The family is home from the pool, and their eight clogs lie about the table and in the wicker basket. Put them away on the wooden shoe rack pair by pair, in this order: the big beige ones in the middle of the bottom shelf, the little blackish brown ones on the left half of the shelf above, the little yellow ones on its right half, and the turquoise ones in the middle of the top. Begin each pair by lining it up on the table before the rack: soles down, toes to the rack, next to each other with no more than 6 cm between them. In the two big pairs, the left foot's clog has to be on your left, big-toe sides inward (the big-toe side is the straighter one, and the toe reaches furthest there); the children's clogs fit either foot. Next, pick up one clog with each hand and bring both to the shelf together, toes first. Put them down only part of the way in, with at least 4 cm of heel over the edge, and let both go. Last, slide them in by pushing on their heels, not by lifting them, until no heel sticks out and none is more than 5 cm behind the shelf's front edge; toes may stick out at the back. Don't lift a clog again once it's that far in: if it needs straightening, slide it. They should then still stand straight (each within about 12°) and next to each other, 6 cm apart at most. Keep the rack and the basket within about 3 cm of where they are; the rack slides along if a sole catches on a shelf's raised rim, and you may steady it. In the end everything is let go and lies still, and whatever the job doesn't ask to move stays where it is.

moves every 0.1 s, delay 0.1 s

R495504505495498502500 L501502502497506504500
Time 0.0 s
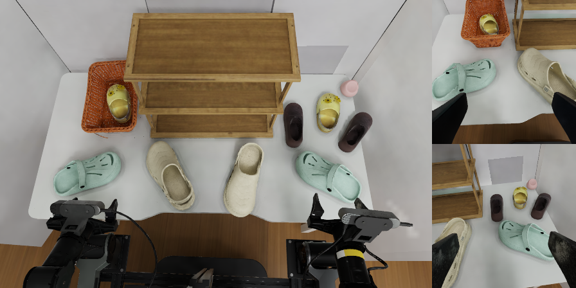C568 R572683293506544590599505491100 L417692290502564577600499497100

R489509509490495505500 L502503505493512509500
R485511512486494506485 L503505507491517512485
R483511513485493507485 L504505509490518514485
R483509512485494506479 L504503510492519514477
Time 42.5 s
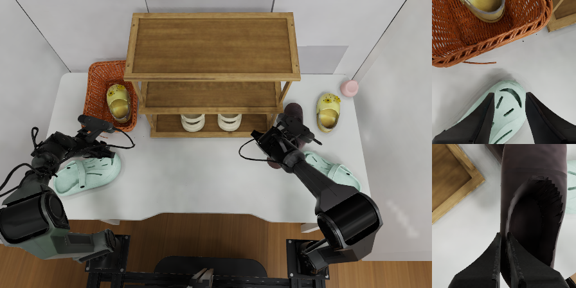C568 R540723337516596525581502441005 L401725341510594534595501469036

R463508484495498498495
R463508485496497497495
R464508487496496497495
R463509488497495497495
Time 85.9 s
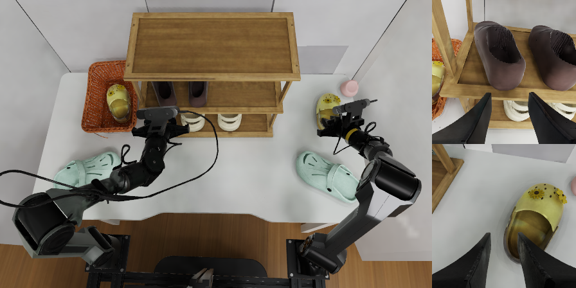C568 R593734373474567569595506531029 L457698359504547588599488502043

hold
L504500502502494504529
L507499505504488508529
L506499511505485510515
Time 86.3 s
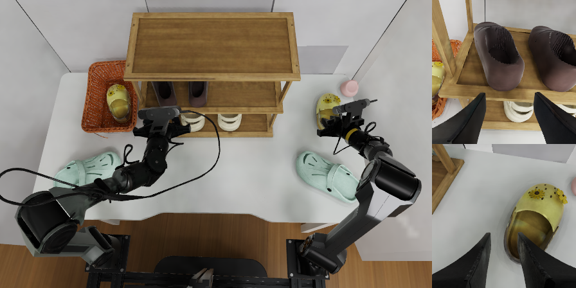C568 R593734373473567569595506531029 L459698360498546589599491506070

L503499515505485510500
L498500519503490507500
L495502520502495503500
L493502521
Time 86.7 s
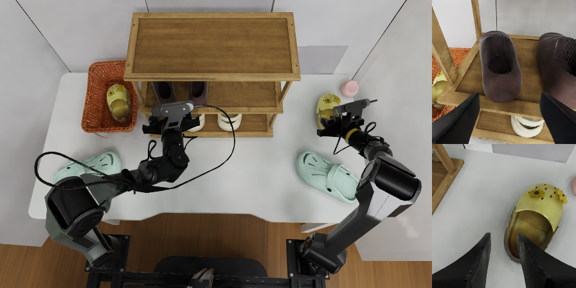C568 R593734373473567569595506530029 L460698364484541590598500518071

L492502522
L495501522
L497501521
L498501520
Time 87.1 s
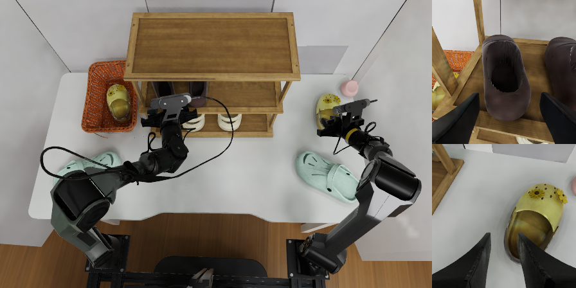C568 R593734373473567569595506530029 L457699371481541589598500520071

L498501519
L499500513500502500484
L500500507500502501484
L501500503500502501492
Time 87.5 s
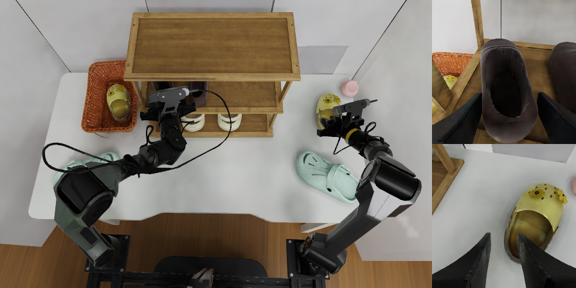C568 R593734373473567569595506531029 L456700376481541589598499521057

L502500502
L502499502
L502499502
L502500502500505500500
L502500502500509500500
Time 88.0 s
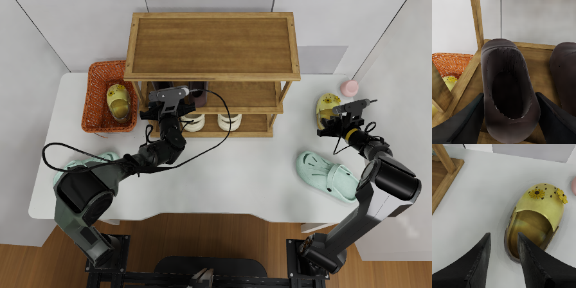C568 R593734373473567569595506531029 L456700376483541590598500519057

L502500501500512500500
L500501499500513499500
L500501499500513499500
L500501498500513499500
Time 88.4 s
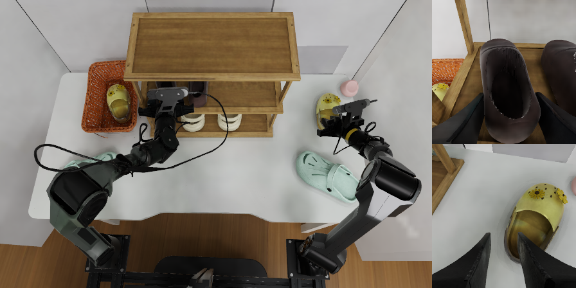C568 R593734373473567569595506531029 L457700377494541591600501507057

L500501498499511499500
L500500497499510499500
L500499497500506499500
L500499497500503499500
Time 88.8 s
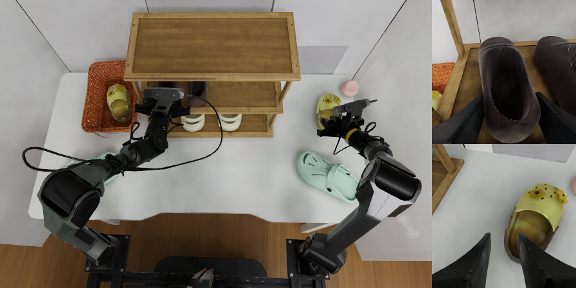C568 R593734373473567569595506531029 L456700378505541591600501495057

L499499497500501499511
L499499497500500499511
L498499497500500499507
L497499497
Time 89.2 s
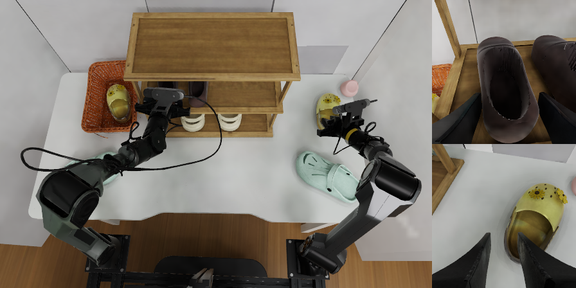C568 R593734373473567569595506531029 L457700378507541591600501492067

L498498497
L499498498
L499498492
L498498486
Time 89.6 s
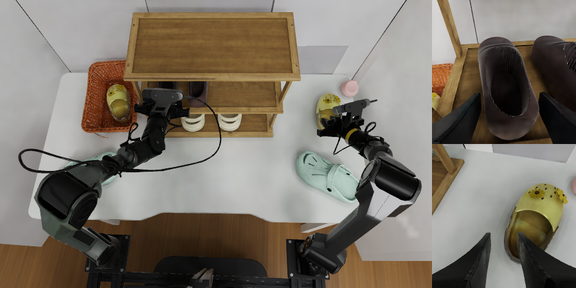C568 R593734373473567569595506531029 L456700377507541591600500492067

L499499484
L499498485
L498497488
L498497490
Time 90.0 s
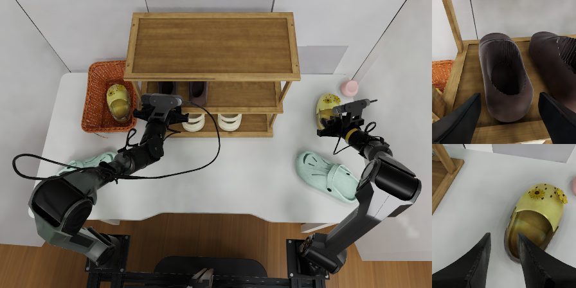C568 R593734373473567569595506531029 L456700372508542591600500491067

L498497491
L498498491
L499498491
L499498492
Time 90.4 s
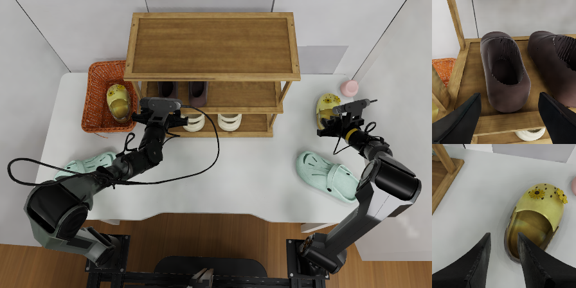C568 R593734373473567569595506531029 L456699369508541591600499492067

L499499495
L498499498
L498499499
hold
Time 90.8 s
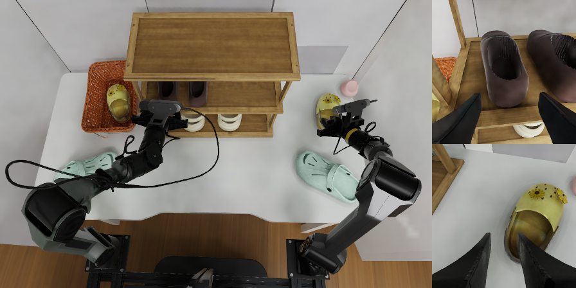C568 R593734373473567569595506531029 L456699367508541591600499492067

hold
R498510504 L492500486499499499500
R497520508 L486500473498499498500
R498523508 L486500472498499498500
R499523509 L478505479495499496500
R500520509 L469509485493499494500
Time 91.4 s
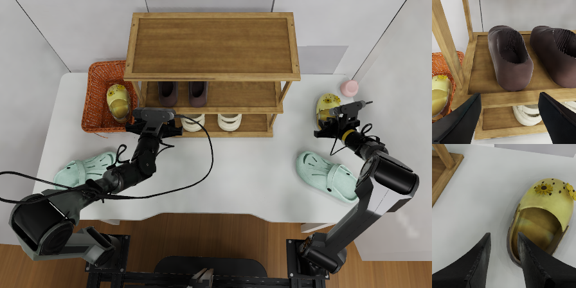C568 R592739374472567569595507531029 L452698360508543590600497493067

R501519510 L465513488492499493500
R501518509 L465516489490498492500
R501516508 L465517490489497492500
R501514507 L466517491488497493500
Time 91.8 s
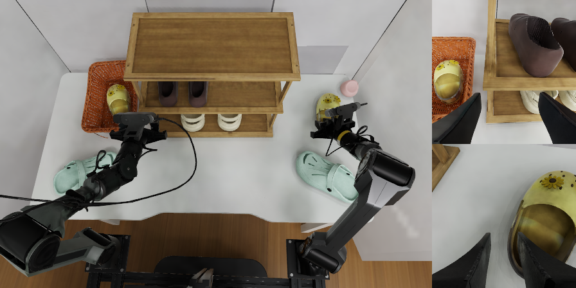C568 R591745376472567569595507531029 L438702355508551586599487498067

R502510505 L466518492487495493492
R503506504 L466519492486494493492
R504505502499500499471 L464519494485491493487
R503504502499500499471 L463518497485490493490
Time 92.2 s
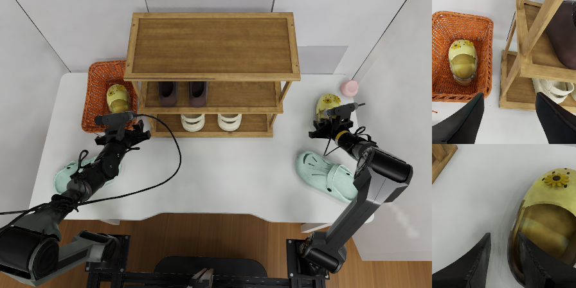C568 R591746377473567569595507531022 L427707353507560579598481507058

R503505501499500500486 L463516503484489493487
R502505500499500499492 L464516508483489493491
R502505500499501500492 L467518515480490494486
R502505500499500500492 L470520520478491495490
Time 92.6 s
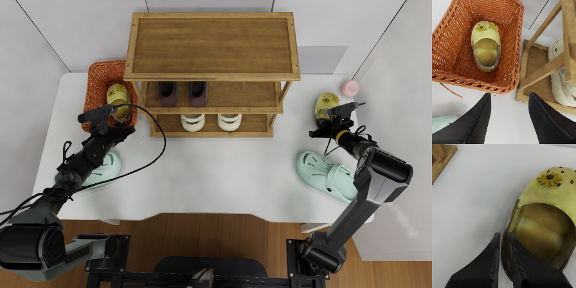C568 R591746377472567569595506532008 L415712354502573569594475523041

R502504500 L474521525478493498495
R502504500 L477522528478494500500
R501493499 L481523530480494501500
R500481498 L483524530480494502500
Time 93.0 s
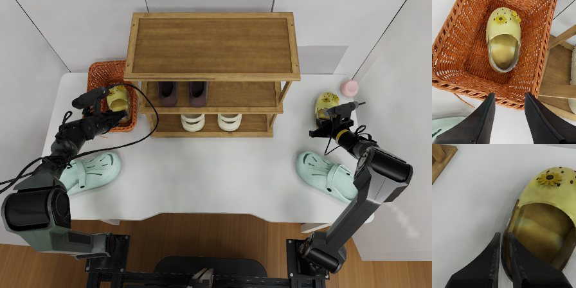C568 R591746378472567569595507532008 L407717363500586551591479536035

R500474498 L485523528482493503500
R500468499 L488520524485494504500
R500466501 L490517519488494504500
R500472502503500499493 L494512511492497503500
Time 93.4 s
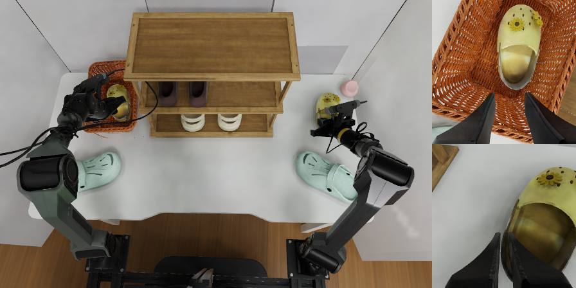C568 R591742376472569567595508531008 L402725374494594533588490546035

R500479502503500499493 L495510508493497503500
R500484502503500499493 L496510508494497503500
R500485502503500499493 L496509509494496503500
R500485502503500499493 L497509508495497502500
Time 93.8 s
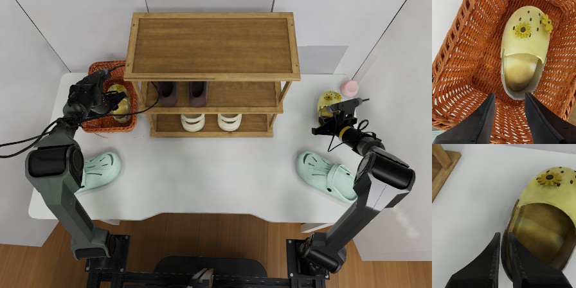C568 R591740376472569567595508531008 L401727377491595528587494549035

R500486502503500499493 L497508506495497502500
R499489501 L497507506496497502500
R499494500 L497507506496497502500
R499498499 L497507506496498502500
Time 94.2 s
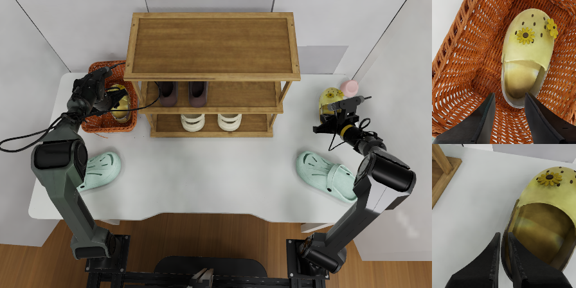C568 R591737377473568569595506531008 L400729379488596525586497552035

L497506503496499502500
R498501499 L498504501497499502500
L499503499
L499503499
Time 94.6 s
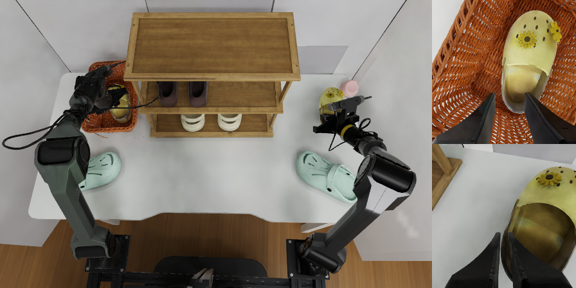C568 R591737377473568569595506531008 L400730381487597523585499553035

L499503499
L499503499
L499502500
hold
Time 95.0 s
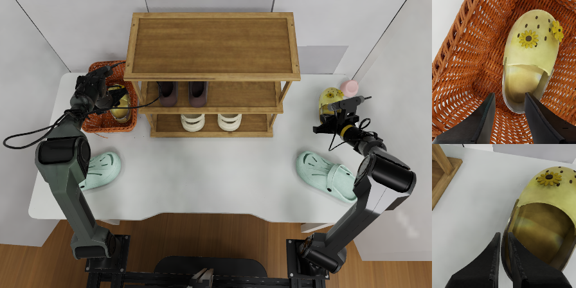C568 R591737377473568569595506531008 L400730380486597522585500553035

hold
hold
hold
R490497490499502501493 L498509502500502500500
R480494479499504501493 L496517504500504500500
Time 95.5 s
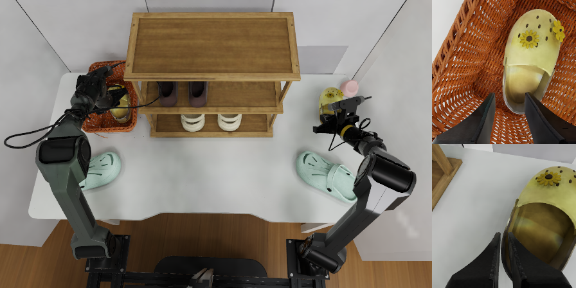C568 R591736376473568569595507530008 L400731380486597521585501553035

R474492473499504500493 L494523505500506500500
R473492471499504498493 L495524505501505500500
R475492470498505497493 L496524503
R476493470498505497493 L497524502
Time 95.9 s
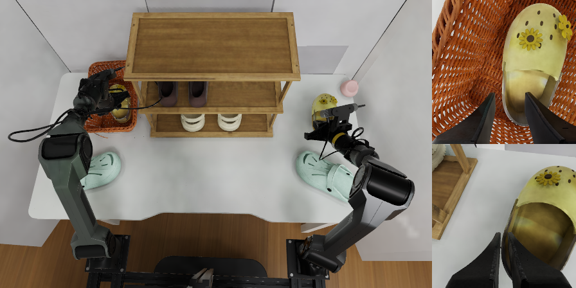C568 R582733368475568569596508527008 L399737382486597521588502548035

R477494469498504498493 L498521502
R477495468499503498493 L497518501
R477495467499503498493 L497516501
R477496466499502498493 L497511500
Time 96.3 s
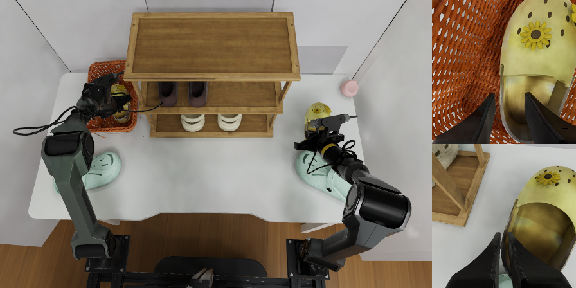C568 R573730357479569569597507523008 L399743383487597522588501547035

R477497466499501498493 L497507499
R477498466 L497503499
R477499466499499498493 L497502499500499499465
R477500465 L497502499500499499465
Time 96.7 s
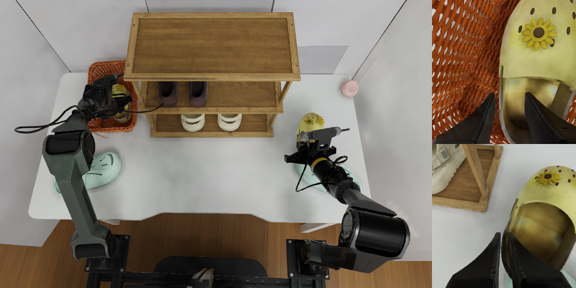C568 R564728345480569569597506522008 L399745383487597522588501548027

R478500465500498498493 L497502499500499500480
R476502466500496498493 L498503498500500500495
R474503467500493498493 L499504497
R473504468500492499493 L499504498
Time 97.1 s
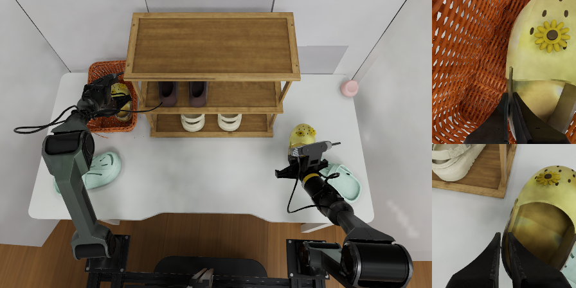C568 R555727332478569569596505526008 L399744383487597523587500549005

R470506471500490500493 L499504498
R467507474500488500493 L499503498
R466507477500487500493 L499503498
R462507486500487500493 L499503498
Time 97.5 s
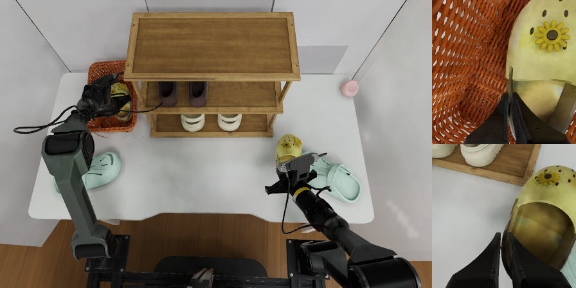C568 R546729323471569566593505536008 L399744383487596523587500549005

R459508494500487501493 L499503498
R458509500500487500493 L499503498
R458510507502489500493 L499492498
R457510512504490499493 L499481498
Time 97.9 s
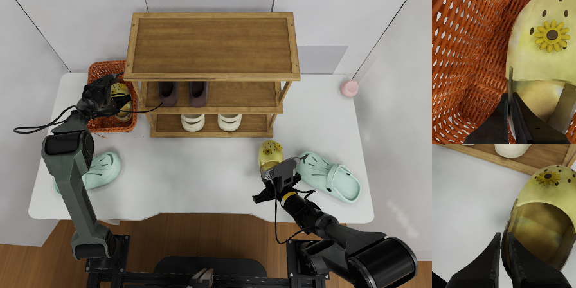C568 R533733319461570559587506549008 L399744383487596523587500549005

R457510515505491499493 L499472497
R468515514504494500493 L499461498
R478519511503496500493 L500455500
R485520508503497500493 L502452506503500499496
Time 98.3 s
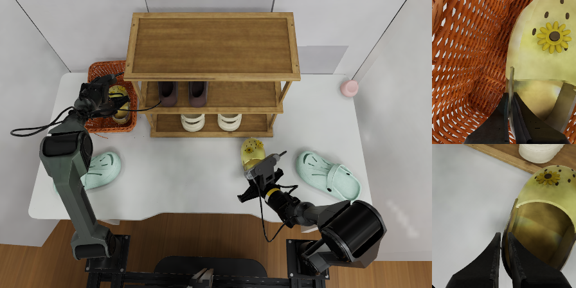C568 R521739322457570557582504557007 L397740380486598517588504548004

R490513506503498500493 L504459510505500499496
R492509506 L504463510505500499496
R494507505 L504466508505500499496
R495508504 L504466508505500499496
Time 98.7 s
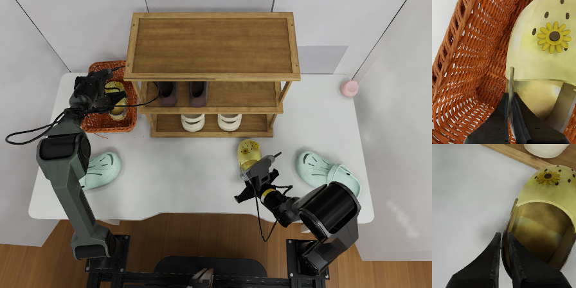C568 R520744323457569558582502558007 L397733380487598517588503548004

R495507504 L504467508505499499496
R496506504 L504468509505499499496
R496505503 L504470508505499499496
R496505503 L504470508505500499496
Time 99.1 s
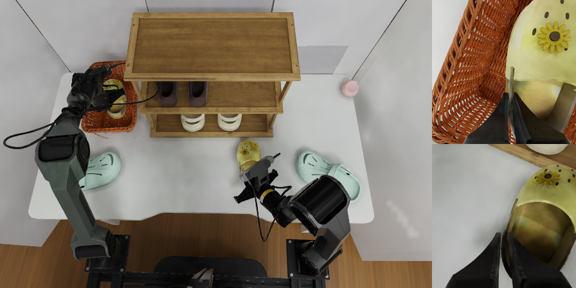C568 R520746323457569558581502558007 L397730380487598517588503548004

R495506503 L504470508505500499496
R496505502 L504471508505500499496
R496503503500499501525 L504474508505499499496
R496503502500499501525 L504476508505499499496
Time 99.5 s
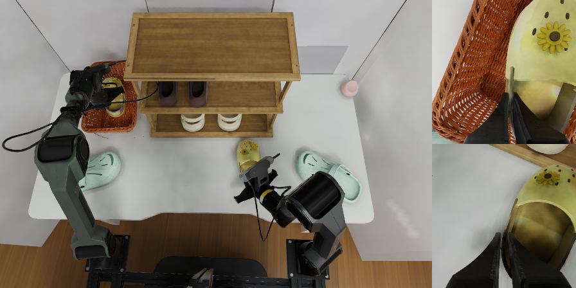C568 R519746324456568559581502558014 L397727380487598517588504548004

R497504501499499500518 L505478508505499499496
R498504500 L505479507505500499496
R498504500 L505479508506500499496
R498504500 L505479508506500499496
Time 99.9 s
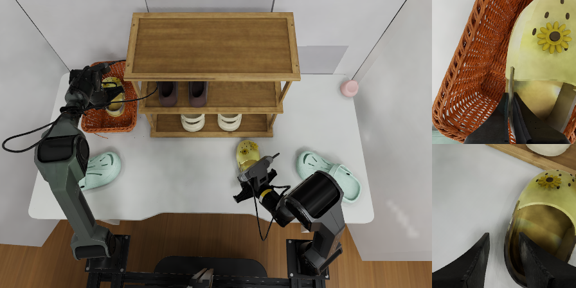C568 R519747324456568559581502559031 L397726381487598518588503548004

R499503499 L504482507505500500496
L503489505
L502496502
L501500500
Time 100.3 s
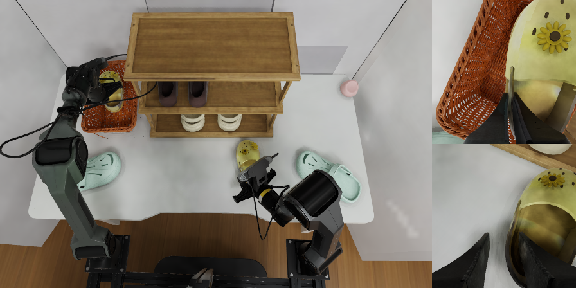C568 R518747324456568558581502559031 L397722382487597522588501548004

hold
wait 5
L504497485499498499496
L508494471497496498496
L511492463497494497496
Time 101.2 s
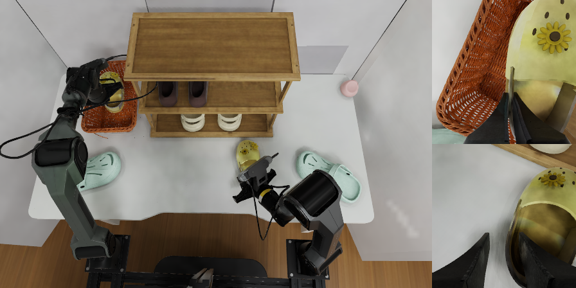C568 R519747324456568558581502559031 L398721380487597521587501549004

L512493461497494497496
L512494459497494497496
L512495459497495497496
L513496459498495498496
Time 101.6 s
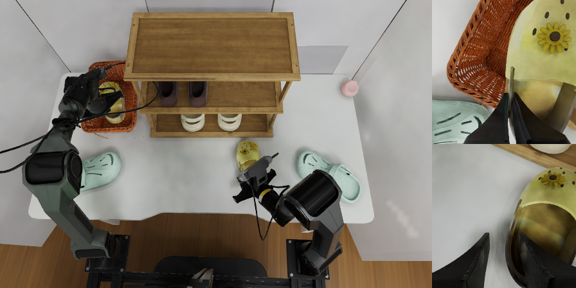C568 R519747324456568558581502559031 L402717367489598517584500555004

L514497459498495498496
L514497460499495497496
L515498461499495497496
L515499461499495497496
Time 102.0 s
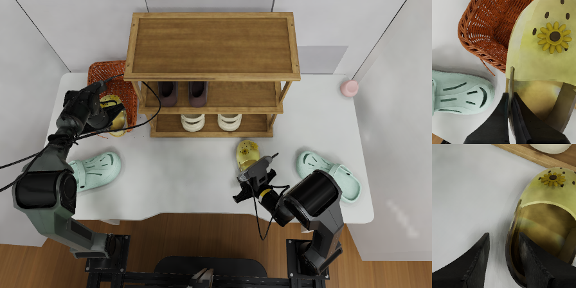C568 R519747324456568558581502559031 L406715353490598515581499559004

L517500461499495497496
L519502462499497498496
L521504462499498498496
L521505464
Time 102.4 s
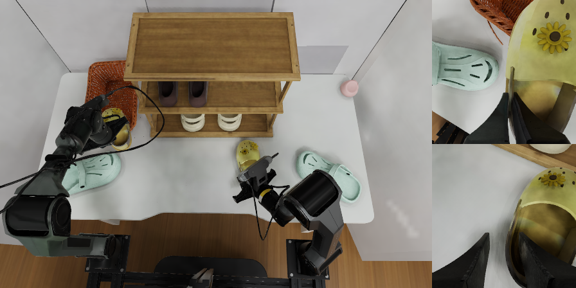C568 R519747324456568558581502559031 L412714340492599514578498563004

L524507466498501498496
L526509468498503499496
L527510470498504499496
L531513475498507500496
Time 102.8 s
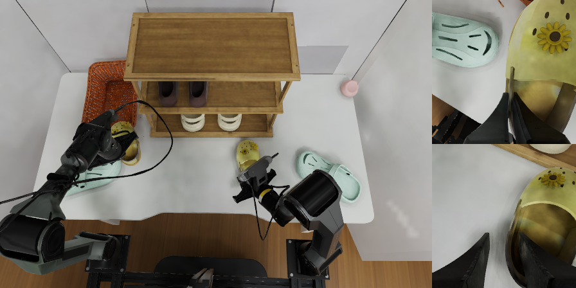C568 R519747324456568558581502559031 L421715328494599512579497561004

L534514480498509501496
L535514484499511502496
L536515490500512503496
L537517494500512503496
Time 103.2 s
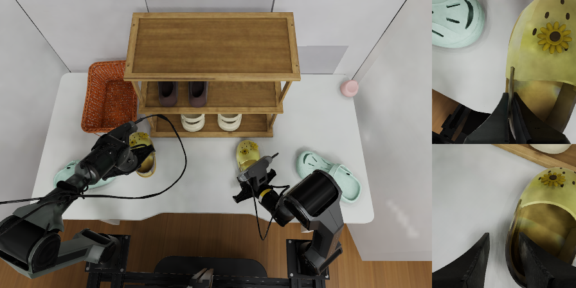C568 R519747324456568558581502559031 L435718321496599512586498551004

L537518497500512503496
L538518499500512503496
L539518502501512503496
L540517504502511502496
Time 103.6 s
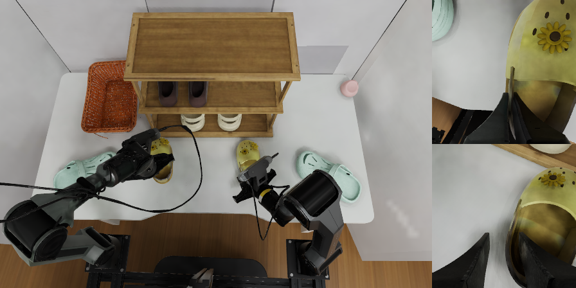C568 R519747324456568558581502559031 L446723319495599512591500541004

L540516506504510502496
L540516508504509502496
L540516509504509501496
L540517511505508501496
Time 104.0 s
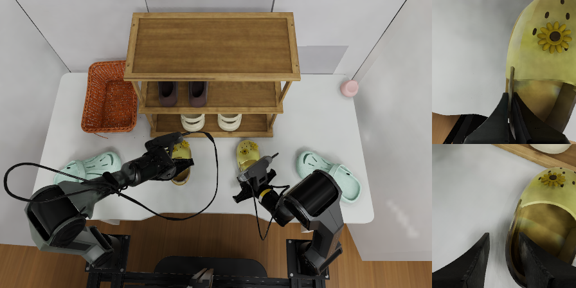C568 R519747324456568558581502559031 L460728320495599516595500530004

L540517513505507500496
L540517514506507500496
L538520514506506499496
L535522513506505499496
